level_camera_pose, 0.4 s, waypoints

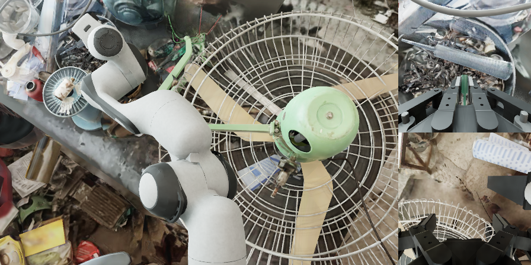R 540 822 51, 1 100 1, -4 1 -100, 85. L -486 1070 540, -43 81 39, 67 0 74, 10. Camera 1140, -15 96 22, 99 15 0
R635705263501600501496501400085 L379768385457581539567500574010

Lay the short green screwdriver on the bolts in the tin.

R635706263 L379767385457581539567500574021
